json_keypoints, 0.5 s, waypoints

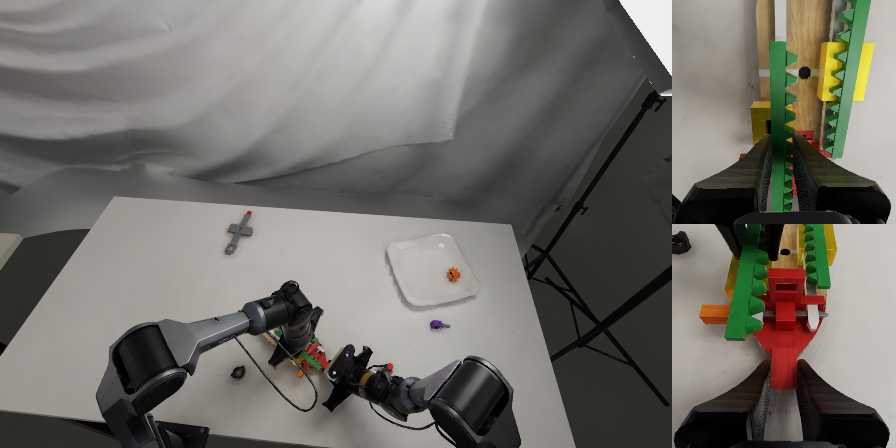R 209 -23 25, 40 64 -66, 85 -53 1, 18. L 235 57 77, 1 2 -100, 84 -53 0, 16. Camera -70 -37 919, 64 3 -77, 9 -100 3
{"right": {"points": [161.0, -99.3, 104.3, 192.7, -12.7, 25.2, 225.1, -32.7, 25.5]}, "left": {"points": [233.7, 54.7, 197.4, 250.3, 47.6, 77.4, 219.7, 66.9, 77.5]}}

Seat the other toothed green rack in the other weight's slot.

{"right": {"points": [162.0, -99.6, 105.6, 199.0, -16.8, 26.0, 220.1, -29.8, 26.2]}, "left": {"points": [232.0, 56.2, 202.1, 240.6, 55.0, 82.0, 223.6, 65.6, 82.3]}}
